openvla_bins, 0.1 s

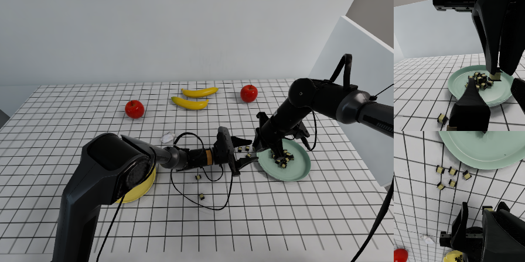R 188 47 547, -19 53 82, 16 84 -51, 12. L 176 63 570, 99 -12 12, 17 84 -51, 52. Camera 583, -3 -63 -78

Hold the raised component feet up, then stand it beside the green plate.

128 128 128 128 128 128 0 128 128 128 128 128 128 134
